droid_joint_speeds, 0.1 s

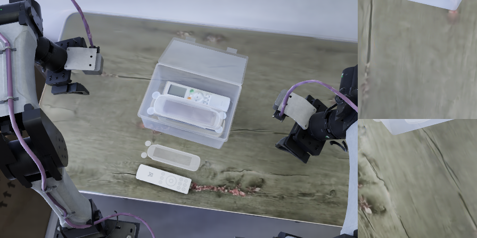R joints -9 83 76 -76 -24 -73, 270 -199 216, 17 39 -90, 91 -41 -1, 80. L joints 21 110 105 -88 26 108, 352 291 210, 12 -42 -90, -99 -9 -9, 79. Camera -13 15 949, 36 5 -93, 13 -99 0

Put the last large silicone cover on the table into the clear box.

done
